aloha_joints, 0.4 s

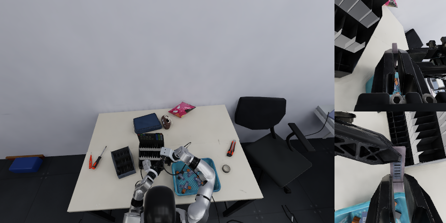R joints -90 -45 52 6 46 64 50, 321 -23 149, 12 57 -82, 97 -24 -3, 15. L joints -25 9 -8 -33 -86 34 48, 322 9 158, 83 -50 -23, -13 -58 81, 5. Camera -92 -32 1077, 67 -2 -75, -7 -100 -3
[-0.444, 0.159, -0.135, -0.583, -1.495, 0.599, 0.842, 0.06, -1.571, -0.787, 0.908, 0.102, 0.797, 1.114, 0.881, 0.18]

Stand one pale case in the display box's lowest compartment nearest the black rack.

[-0.444, 0.159, -0.135, -0.583, -1.493, 0.594, 0.847, 0.00, -1.576, -0.857, 0.891, 0.049, 0.822, 1.152, 0.891, 0.34]
